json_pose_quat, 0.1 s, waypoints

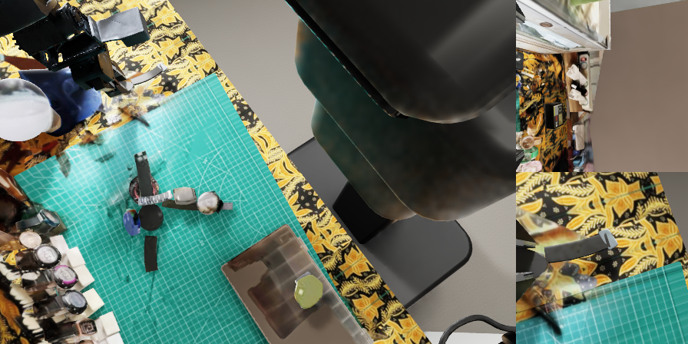R 193 -440 38, -22 3 -98, 34 94 -5, 24. L 262 234 294, 96 -13 -23, -14 -99 -1, 107. Camera 227 83 830, -18 -26 -95, -82 58 0
{"right": {"position": [0.193, -0.440, 0.038], "rotation": [0.111, -0.172, -0.979, 0.004], "gripper": 0.024}, "left": {"position": [0.262, 0.234, 0.294], "rotation": [0.038, 0.783, -0.059, 0.618], "gripper": 0.107}}

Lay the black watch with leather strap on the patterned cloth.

{"right": {"position": [0.191, -0.441, 0.027], "rotation": [0.112, -0.168, -0.979, 0.002], "gripper": 0.000}}
